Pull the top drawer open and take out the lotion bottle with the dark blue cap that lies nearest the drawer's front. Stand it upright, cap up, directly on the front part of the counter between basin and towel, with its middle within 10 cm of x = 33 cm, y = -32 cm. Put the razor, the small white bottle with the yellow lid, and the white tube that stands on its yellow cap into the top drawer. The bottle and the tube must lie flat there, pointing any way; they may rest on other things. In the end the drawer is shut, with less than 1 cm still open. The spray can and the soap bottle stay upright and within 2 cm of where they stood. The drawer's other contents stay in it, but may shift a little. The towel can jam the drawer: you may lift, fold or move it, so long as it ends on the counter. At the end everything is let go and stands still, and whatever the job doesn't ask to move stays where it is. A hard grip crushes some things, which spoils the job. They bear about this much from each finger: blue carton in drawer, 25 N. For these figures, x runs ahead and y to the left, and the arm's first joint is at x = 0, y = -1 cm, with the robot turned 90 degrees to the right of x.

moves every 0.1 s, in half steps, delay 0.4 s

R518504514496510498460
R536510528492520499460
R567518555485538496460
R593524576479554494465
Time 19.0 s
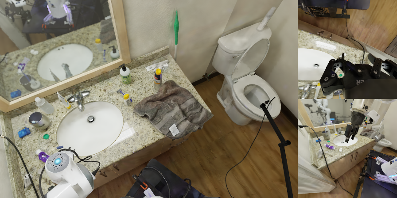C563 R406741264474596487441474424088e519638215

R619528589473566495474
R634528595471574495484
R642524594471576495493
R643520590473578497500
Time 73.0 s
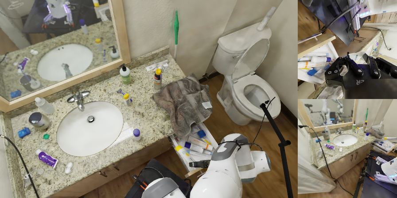C563 R560759292433574508426435482055e519639239

R600632579535502452490
R559640554521498469490
R528644535510496483490
R502622534505494493490
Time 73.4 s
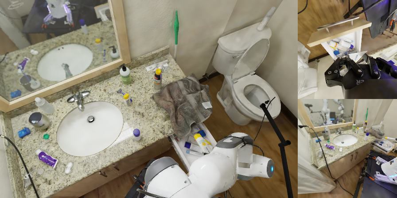C563 R585773309461585535409470471055e521645254

R491596539506494497490
R480566553508496497490
R475544561510496499490
R471530564512496499490
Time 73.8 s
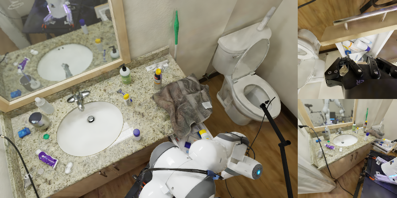C563 R593792318475585546405488471055e525654268

R469526564512496501490
R472526556512498499490
R475526547510498499490
R485520528508498499490
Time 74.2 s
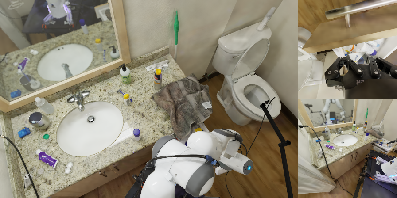C563 R590803326474584548405488470055e527662277

R493514511
R498506500
hold
hold
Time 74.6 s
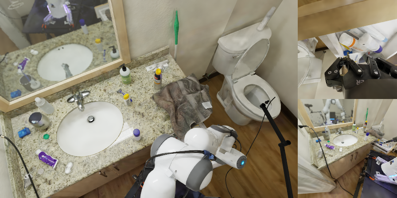C563 R585806336473581551406488469055e527665279

hold
R498500496
R496500496
R496498496
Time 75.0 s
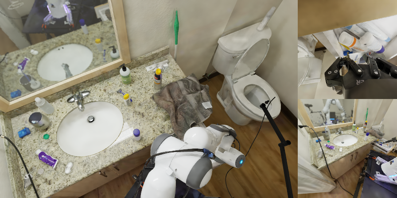C563 R585807337473581552406488469055e527666280

R496498498
R496496498
R496496498
R496496498
